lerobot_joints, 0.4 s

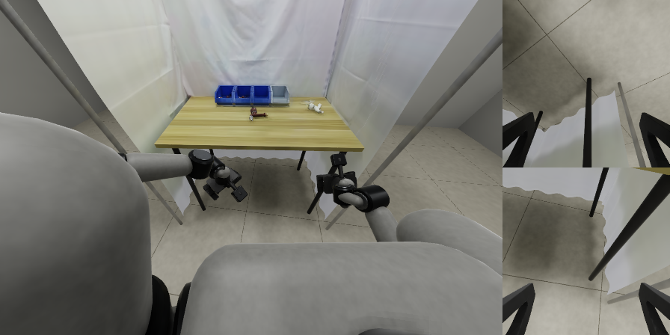R joints 29 35 12 -149 32 58 19, 464 -268 -36, 80 -12 -59, -2 -98 18, 89. L joints -57 59 -80 -116 -35 14 -63, 426 171 -62, 13 9 -99, -73 68 -3, 89. Torso joints 460. Base. Camera 66 58 448, 69 0 -72, -1 -100 -1
{"right_j1.pos": 29.0, "right_j2.pos": 34.9, "right_j3.pos": 12.2, "right_j4.pos": -148.9, "right_j5.pos": 31.8, "right_j6.pos": 57.8, "right_j7.pos": 19.2, "right_grip.pos": 99, "left_j1.pos": -56.8, "left_j2.pos": 58.9, "left_j3.pos": -80.3, "left_j4.pos": -116.0, "left_j5.pos": -35.2, "left_j6.pos": 14.4, "left_j7.pos": -63.2, "left_grip.pos": 99, "t1.pos": 460.2, "forward.pos": 0.0, "left.pos": 0.0, "turn_left.pos": 0.0}

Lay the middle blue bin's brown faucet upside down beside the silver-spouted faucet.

{"right_j1.pos": 29.0, "right_j2.pos": 34.9, "right_j3.pos": 12.2, "right_j4.pos": -148.9, "right_j5.pos": 31.8, "right_j6.pos": 57.8, "right_j7.pos": 19.2, "right_grip.pos": 99, "left_j1.pos": -58.3, "left_j2.pos": 60.0, "left_j3.pos": -80.5, "left_j4.pos": -116.1, "left_j5.pos": -37.3, "left_j6.pos": 6.1, "left_j7.pos": -62.4, "left_grip.pos": 99, "t1.pos": 491.2, "forward.pos": 0.0, "left.pos": 0.0, "turn_left.pos": 0.0}
